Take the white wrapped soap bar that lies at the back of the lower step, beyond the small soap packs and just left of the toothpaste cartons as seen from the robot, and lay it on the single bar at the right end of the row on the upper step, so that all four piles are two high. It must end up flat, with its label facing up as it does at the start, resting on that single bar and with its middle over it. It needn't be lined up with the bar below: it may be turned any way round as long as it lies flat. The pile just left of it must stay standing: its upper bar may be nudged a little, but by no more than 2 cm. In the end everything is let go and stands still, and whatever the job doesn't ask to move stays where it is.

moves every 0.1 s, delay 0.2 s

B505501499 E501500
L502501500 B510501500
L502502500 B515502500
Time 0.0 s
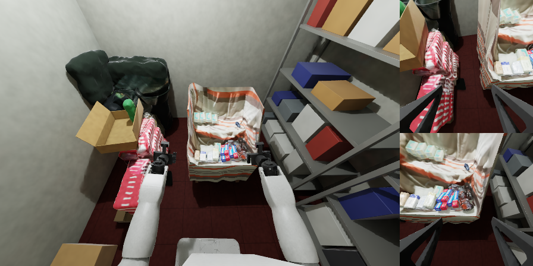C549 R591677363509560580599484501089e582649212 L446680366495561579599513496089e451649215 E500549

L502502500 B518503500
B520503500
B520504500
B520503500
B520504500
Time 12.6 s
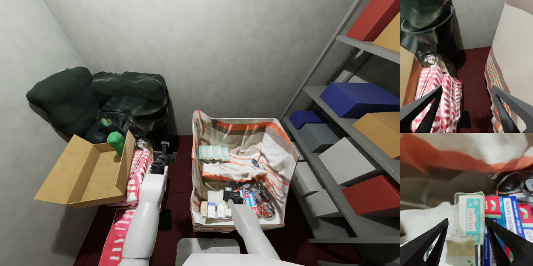C549 R557751320505589545599500490068e566649201 L446680365495561579599513496089e451649214 E500549

hold
R503500502
R503500501
R502500501
hold
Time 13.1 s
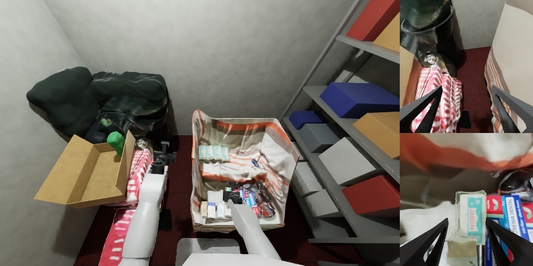C549 R556751320504589545599501490068e567650202 L446680365495561579599513496089e451649214 E500549

hold
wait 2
R505504504
R510508507
R509512510
R506512510500501499500
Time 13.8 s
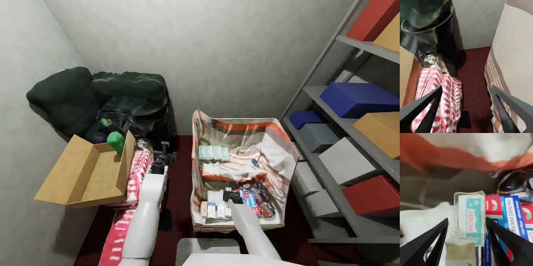C549 R558753321505589545599500489068e567650204 L446680365495561579599513496089e451649214 E500549

R500511508
R497508506
R496507505e504500509
R497507504e506500508
R500507504
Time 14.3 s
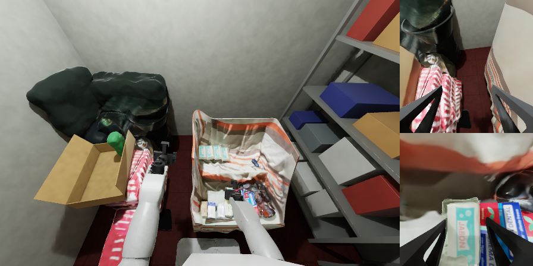C549 R560758325506589545599500488068e568650210 L446680365495561579599513496089e451649214 E500549

R503504503
R502503503
R499504502
R498503501500499500492
R498502500500499500492
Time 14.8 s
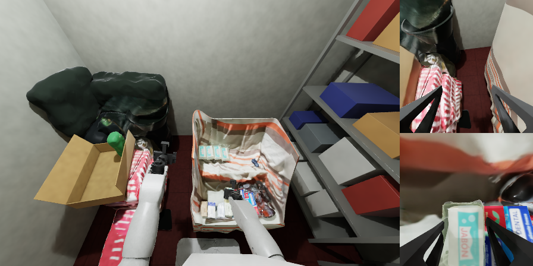C549 R560760326506589545599499488068e569650213 L446680365495561579599513496089e451649214 E500549

R498501499500499501485
R498501499500500501485
R500501499500500500485
R500501498500500500485
R499501499500500500492
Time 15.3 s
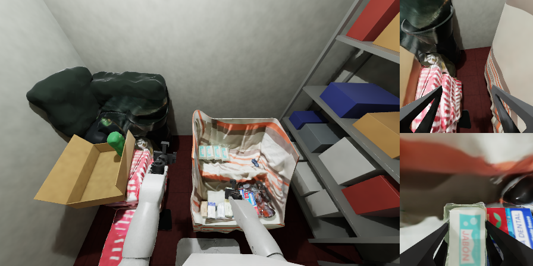C549 R560760327505589545599500489052e569650213 L446680365495561579599513496089e451649214 E500549

R500500499500500500492
R500500500500500500492
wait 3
R500499504
R501497508
R501494511
R501491515
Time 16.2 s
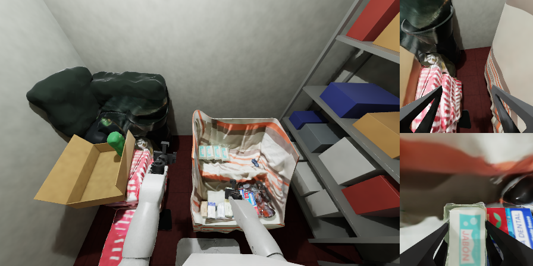C549 R560760327505589545599500489052e569650214 L446680365495561579599513496089e451649214 E500549

R501484516
R502477517
R501464516502499500490
R499457513502497500490
R497449517503496500490
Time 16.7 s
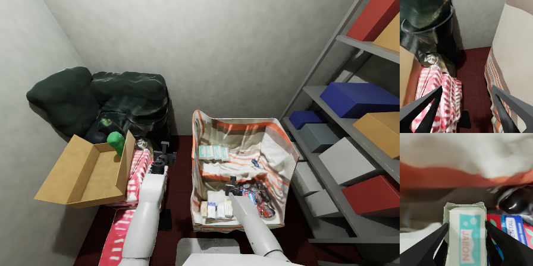C549 R560753333506589545599499489052e570650215 L446680365495561579599513496089e451649214 E500549

R497448519502496500490
R495448530502497500490
R492448541503497500490
R490451552504496500490e508498535
R489452557504496501490e508496542
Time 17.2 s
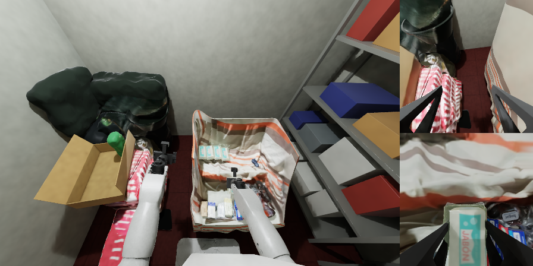C549 R560732341504589545600498495052e572650216 L446680365495561579599513496089e451649214 E500549

R491457559503496500490
R498461559503497499490
R497467548503496500490
R496472537503496500490
R498483520502497500490
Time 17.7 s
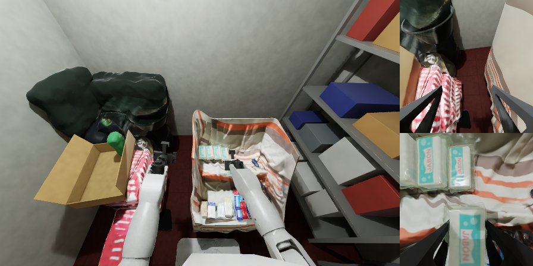C549 R556713367501587550600498501052e574648232 L446680365495561579599513496089e451649214 E500549

R500494507e508498508
Re507499502
hold
hold
R499498502
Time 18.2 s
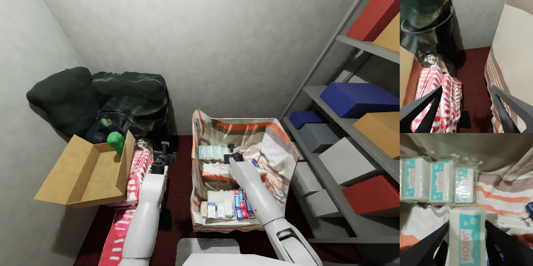C549 R555710370500586550600498504052e577646238 L446680365495561579599513496089e451649214 E500549

R499498502
R499498502
R499498501
hold
hold
hold
